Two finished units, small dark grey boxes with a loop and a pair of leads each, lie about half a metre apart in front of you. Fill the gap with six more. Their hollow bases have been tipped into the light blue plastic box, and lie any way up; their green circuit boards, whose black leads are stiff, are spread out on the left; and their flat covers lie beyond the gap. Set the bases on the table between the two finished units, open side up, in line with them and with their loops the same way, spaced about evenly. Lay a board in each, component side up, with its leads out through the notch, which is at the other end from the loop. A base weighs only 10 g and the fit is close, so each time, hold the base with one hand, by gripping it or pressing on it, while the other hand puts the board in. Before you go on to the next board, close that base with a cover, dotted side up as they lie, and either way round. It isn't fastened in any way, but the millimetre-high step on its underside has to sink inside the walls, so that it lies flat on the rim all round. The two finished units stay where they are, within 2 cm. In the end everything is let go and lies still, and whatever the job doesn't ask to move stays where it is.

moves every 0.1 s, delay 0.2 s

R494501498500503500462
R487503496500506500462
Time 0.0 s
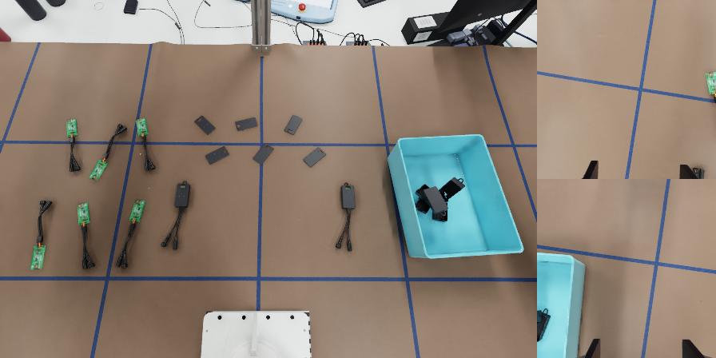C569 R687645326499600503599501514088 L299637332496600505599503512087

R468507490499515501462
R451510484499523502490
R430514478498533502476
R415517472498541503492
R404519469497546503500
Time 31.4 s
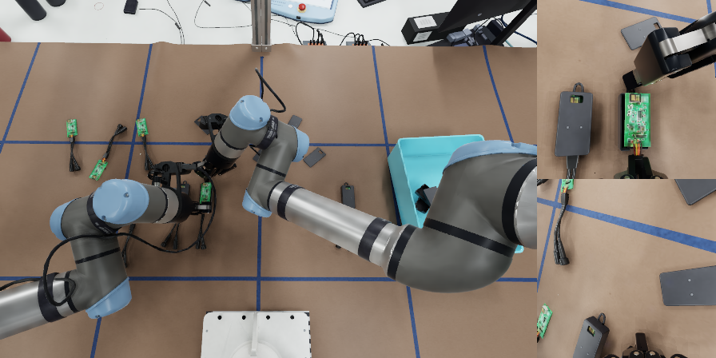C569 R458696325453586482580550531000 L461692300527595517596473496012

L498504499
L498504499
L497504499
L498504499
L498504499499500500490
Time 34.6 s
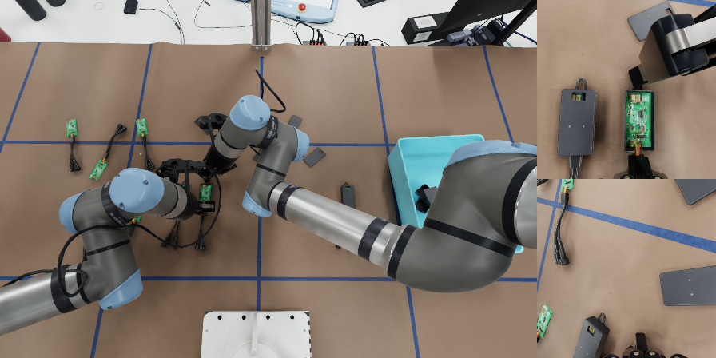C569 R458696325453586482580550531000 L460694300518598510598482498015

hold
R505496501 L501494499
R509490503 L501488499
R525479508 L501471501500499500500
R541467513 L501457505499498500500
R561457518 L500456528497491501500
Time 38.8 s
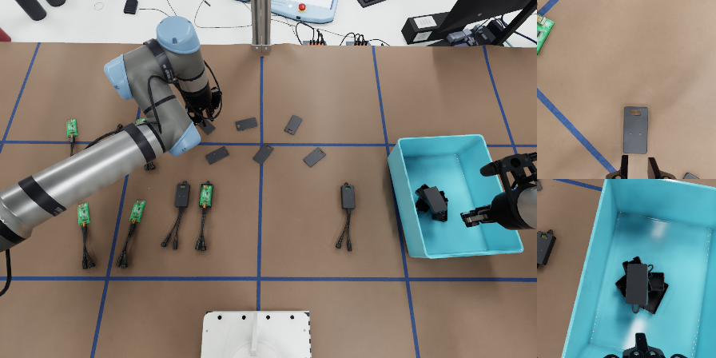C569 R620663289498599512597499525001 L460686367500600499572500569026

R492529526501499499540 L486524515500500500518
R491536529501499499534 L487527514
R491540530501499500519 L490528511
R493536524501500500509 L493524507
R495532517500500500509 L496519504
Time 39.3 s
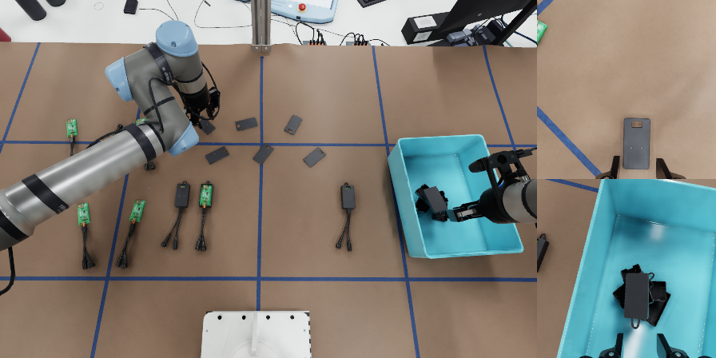C569 R619670294499599513597498526041 L457691369500600499572500569044

R496525511 L498514501
R497519506 L500511500
R497515504 L501508499
R498512502 L501505499
R498510502 L501503499
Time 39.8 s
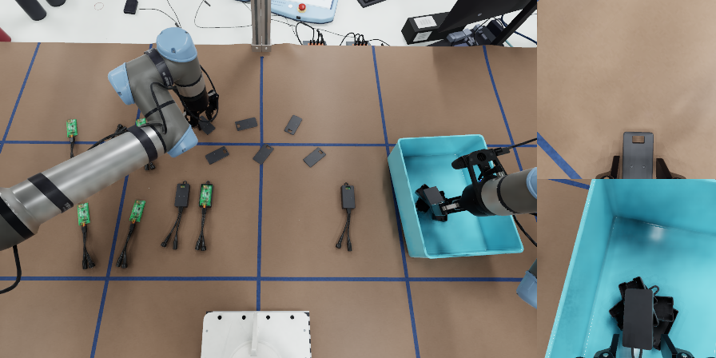C569 R618679299499599513597498526050 L456696371500600499572500570044

R498508501 L501502499
R498505501
R498503501
R498502500
R498501500
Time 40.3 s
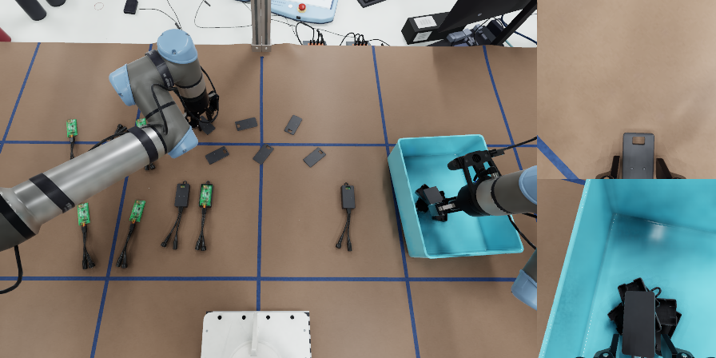C569 R618681300499599513597498525050 L456697371500600499572500570044

hold
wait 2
R498500500501500500460 L500500500500500500460
R499500500500500500460 L500500500500500500460
R499500500500500500460 L500500500500500500460
hold
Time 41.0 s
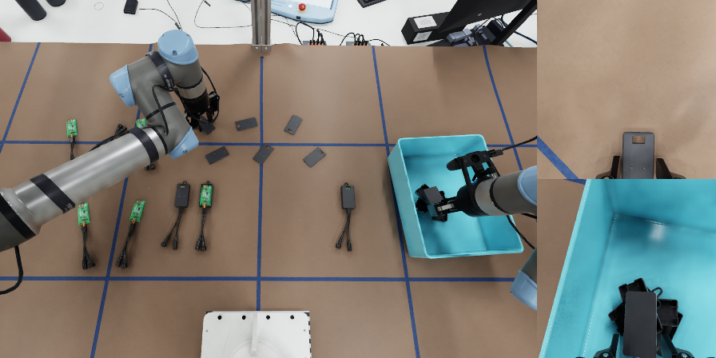C569 R618682300499599513597498526050 L456697370500600499572500569044

R500500500500500500463 L500500500500500500466
R500500500500500500463 L500500501500500500466
R500500500500500500463 L500500501500500500466
L500500500
L499499500
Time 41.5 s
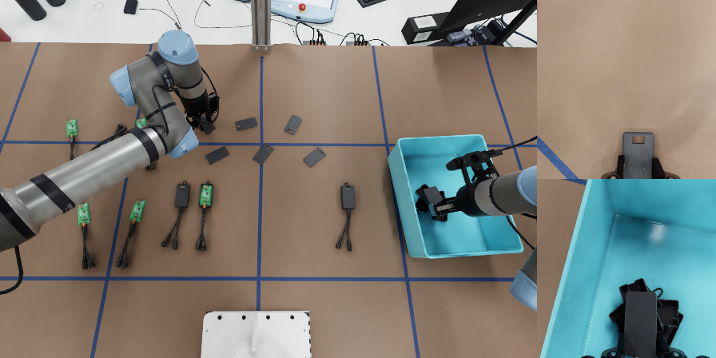C569 R618682300499599513597498526038 L456697370500600499572500569034

L499499500
hold
R501494500 L499493500
R501488500 L499487500
R501478500500500501490 L498472493500503500490
R501469500500501502490 L496459487500505500490
R495453500499503509490 L493459462501514500490
R489439500498506516490 L490464438501523500490
R471439501497508521490 L488473416501530500490
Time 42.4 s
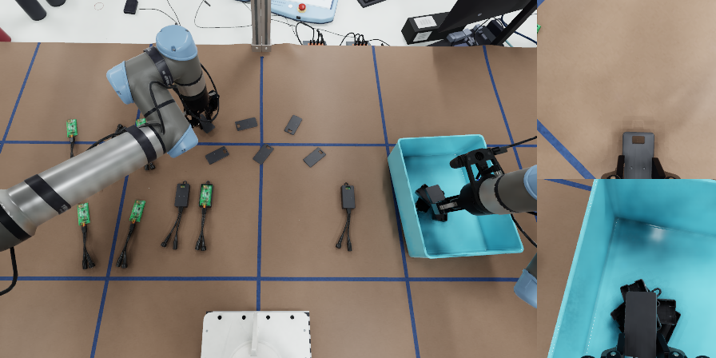C569 R618678300498599513597499525038 L457692369500600499574500568034

R454444502496509524490 L488482400500536500490
R447456503496509522490 L487491393500538500490
R445466503497508520490 L486497390500540500490
R454476503497506515490 L487503395500538500490
R464483503498504512490 L487508401500536500490
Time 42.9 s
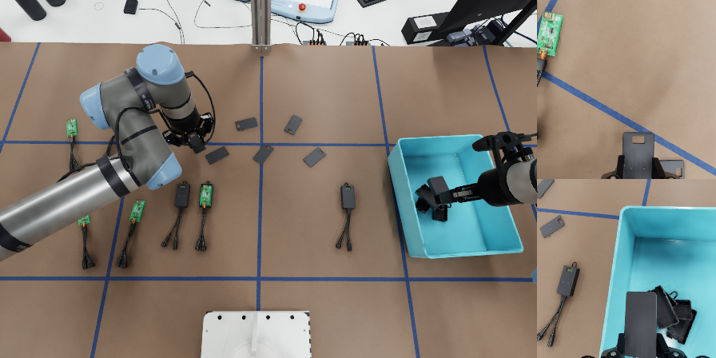C569 R608662300479597511597518518038 L453684345500600500590500543034

R477490502499503507490 L489509415500531500490
R487494501499502504490 L490510427500526500490
R493497501 L493508445500520500490
R497498500 L495506459500515500490
L497504474500509500490
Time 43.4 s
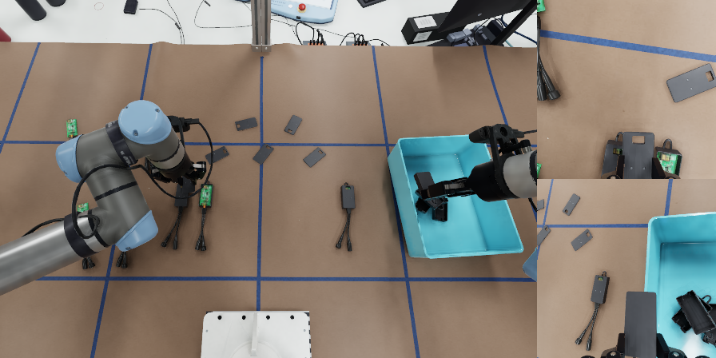C569 R598657301469594511595530513038 L450686317500600500600500509034

L498502485500506500490
L499501492
L499500496
hold
hold
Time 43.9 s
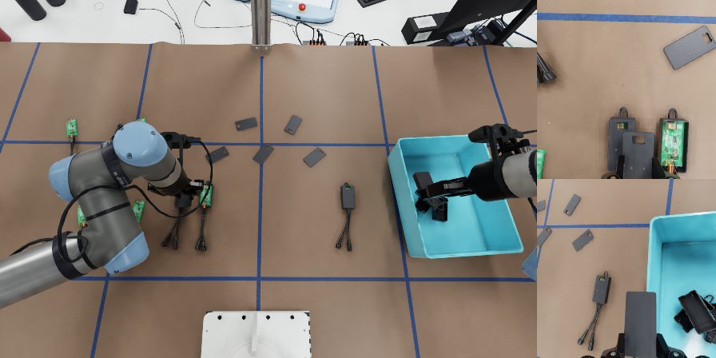C569 R598657301469594510595530512038 L449688309500600500600500498034

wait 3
L504502501
L509503502
L521506505
L531509507
L535511508501501500490
L536511508
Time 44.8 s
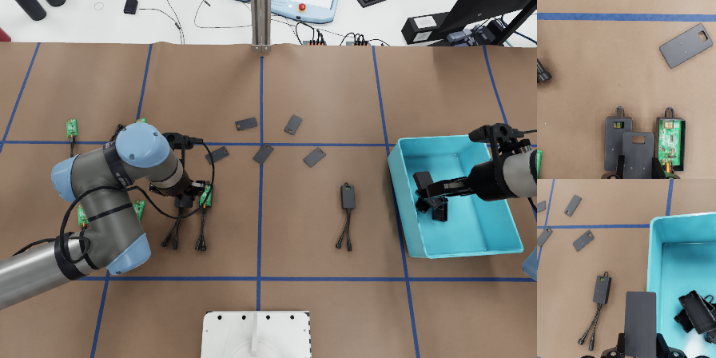C569 R598656301468594511595530512038 L451688309500600500600500497034

L528511506
L520511504
L512510503
L507508502
L504505501
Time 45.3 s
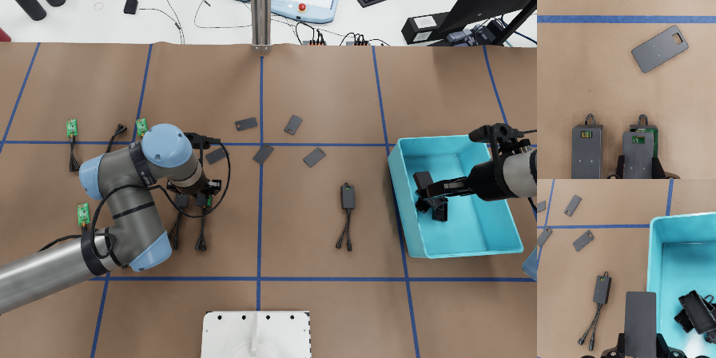C569 R598656301468594511595530512038 L459691311500600500600500497034

L502503501
L501502500
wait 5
L501501501
L501502501
L501502501
L501502500
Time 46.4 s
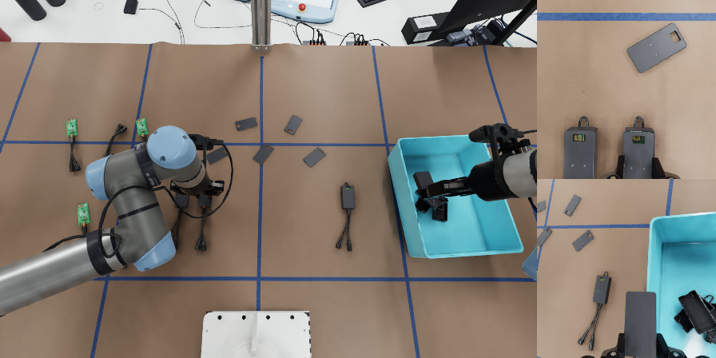C569 R598656301469594511595530512038 L461693311500600500600500497034

hold
hold
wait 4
L500500500500500500514
L500500500500500500509
L500500500500500500509
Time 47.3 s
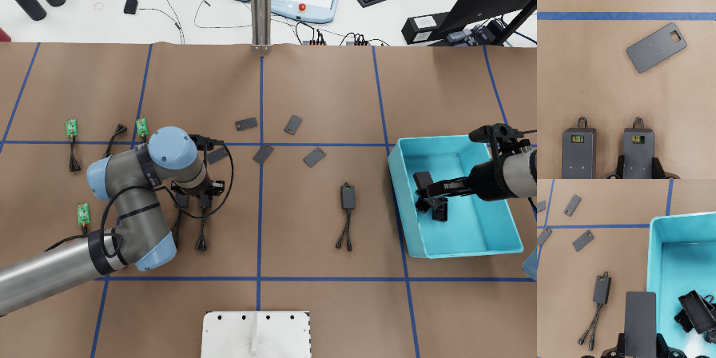C569 R598656301469594511595530512038 L461694311500600501600500497034

L500500500500500500509
L500502500499500500507
L500504501
L500505500
L501506501
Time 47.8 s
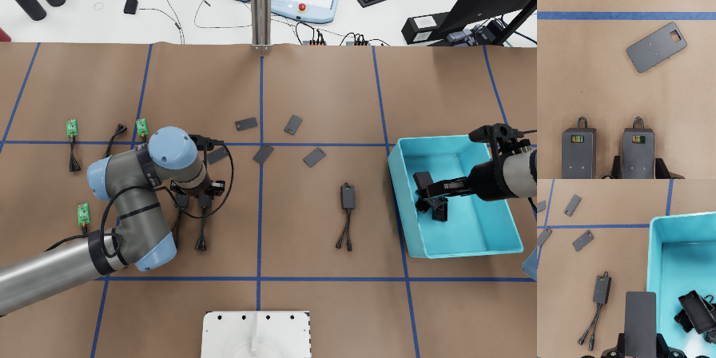C569 R598656301469594511595530512038 L461694311500600500600500497042

L502504501
L503503501
L504501500
L505501500
L504500500
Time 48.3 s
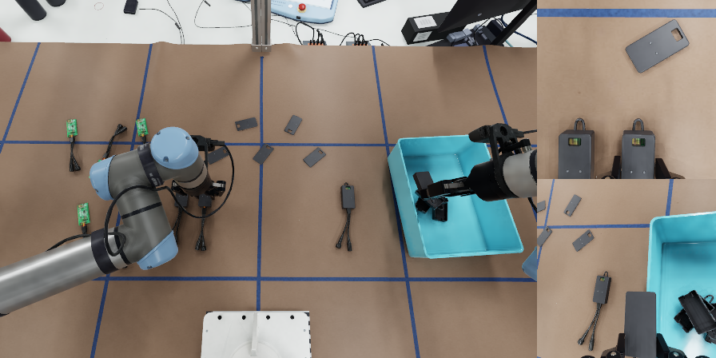C569 R598656301469594511595530512038 L461695311500600500600500497042

L504500500
L503500500
hold
L499499500
L496498500
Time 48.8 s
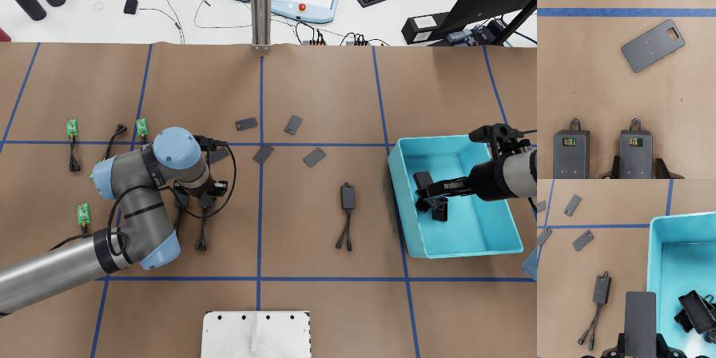C569 R598656301469594511595530512038 L462695311500600500600500497042

L495491500
L495484500
L497480489
L499479478
L501483474
L502488473
L502492480
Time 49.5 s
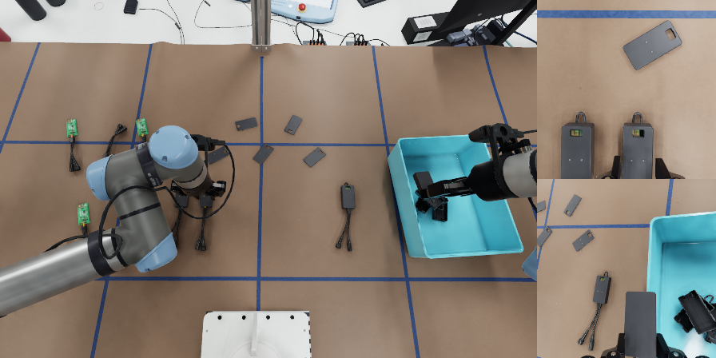C569 R598656301469594511595530512038 L462691309500600500600500497042

L501495487
L500497493
L499498496
L499499498
hold
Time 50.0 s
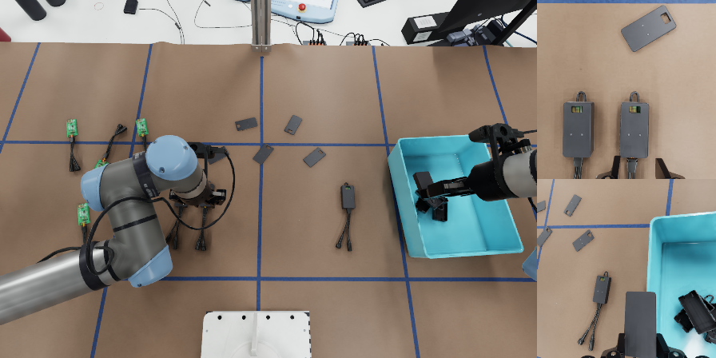C569 R598656301469594511595530512038 L462689303500600500600500497042

hold
hold
hold
R494498500499502502490 L499494501500501500511
R488496500497505504490 L500487501500501500511
R470489498491512510490 L502473500502506495511
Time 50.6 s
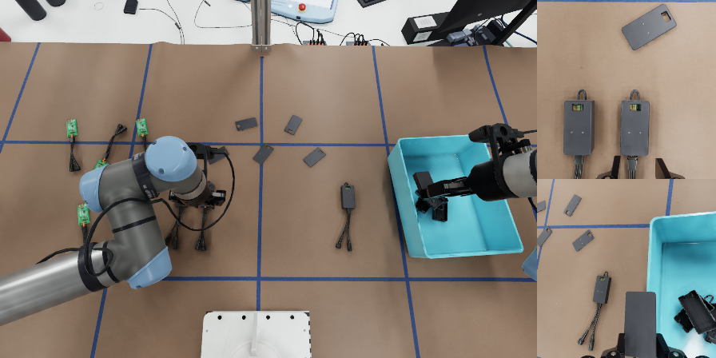C569 R598656301468594511595530512038 L462689303500600500600500497042

R454483497486519515490 L505460500505512490511
R434475496480527522490 L509454499509523481500
R419469495475534527490 L514451497513532473500
R408466494471538531490 L517451496515539467500
R401464493468540532490 L519451494517543463500
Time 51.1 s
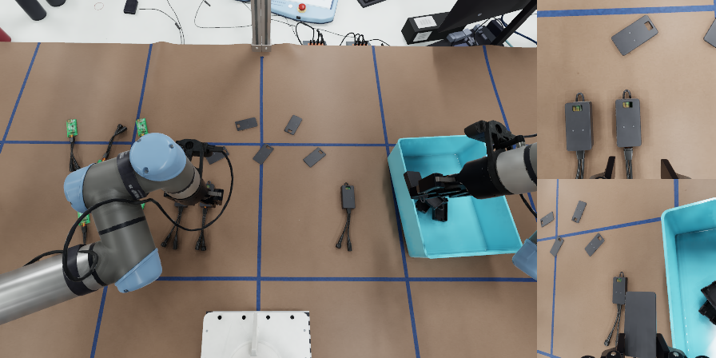C569 R587653300459591507591542495038 L463681302508600502599492487053

R397465492465540533490 L519450493520545461500
R394466492462539533490 L519450492523545460500
R393470492459536532490 L519449492527544460500
R392472492456534532490 L518451492530542461500
R391476492454530532490 L518451492534539461500
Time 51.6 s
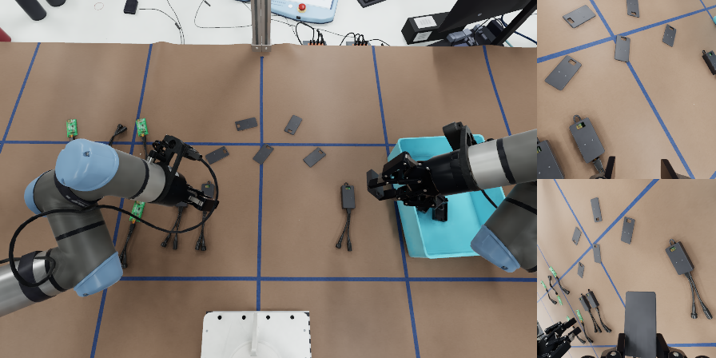C569 R558643299432573503561558446038 L470667301547588507575464444053

R391479492452528532490 L518451491537536461500
R397482492453524530490 L518452491539533461500
R403485492455522528490 L517453491541530461500
R417487493461518524490 L525458492539526463500
R428489494467515521490 L532464492537523465500
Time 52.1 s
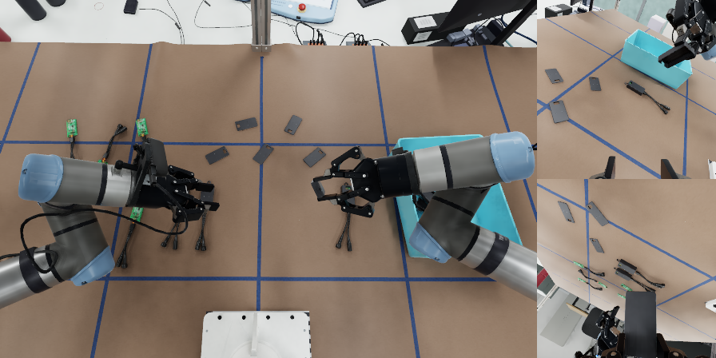C569 R526636298412547500520537409038 L476652298581558506529469410053

R446492496475511516490 L539478494527517474500
R460494497481508512490 L543489496518511482500
R474496498488505508490 L538497498511506490500
R485498499493503505490 L532502499505503495500
R492499499496502503490 L522503500503501498500
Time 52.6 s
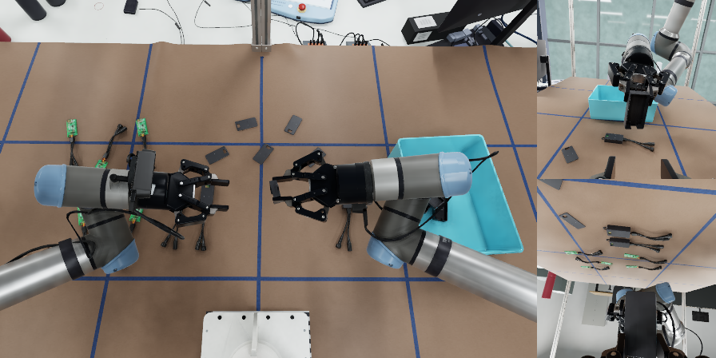C569 R506633296404528502501508400038 L486643296596528501502495400053

R496499500 L514502500
R498500500 L507502500
L504501500
L502501501
hold
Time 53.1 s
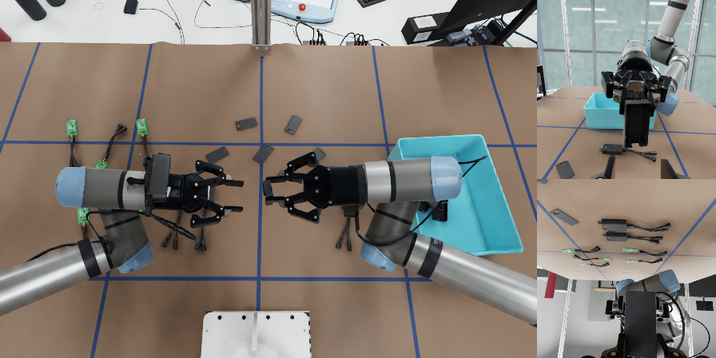C569 R503633296403525502498503400038 L492643296597525500500499400053

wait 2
L503500500500498500500
L507499499500496500500
L514496498500490500500
L520492497501485501500
L525493498501484501500
L528495499501485501500
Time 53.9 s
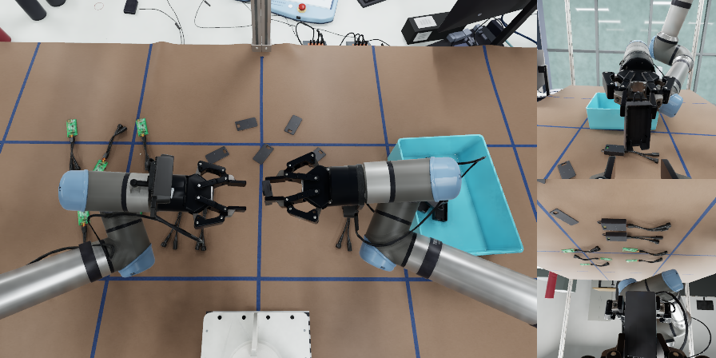C569 R503633296403525503498503400038 L494643296597525503504499400053

L525498500500489501500
L522500501500493500500
L518501501500496500500
L515501501
L510502501
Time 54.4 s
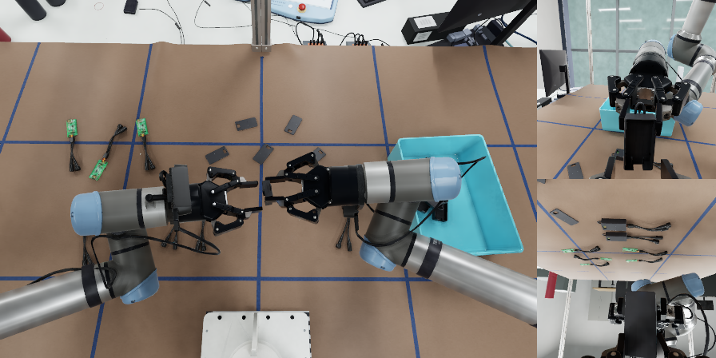C569 R503633296403525503498503400038 L502642295595526517517500402053

L506502501
L503501500
hold
hold
hold
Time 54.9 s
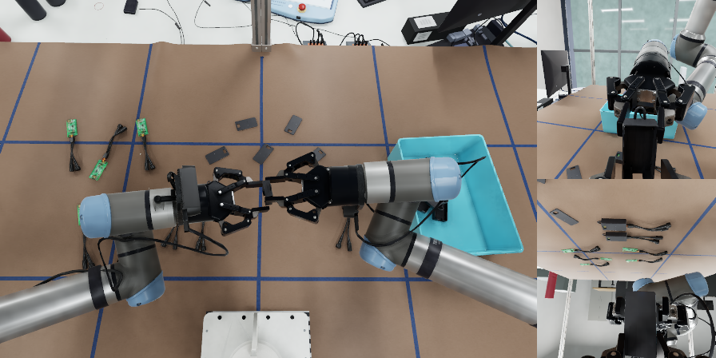C569 R503633296403525503498503400037 L505642296595526518519500402053

L501500500500500500460
L501500500500500500460
L501500500500500500460
hold
L500500500500500500460
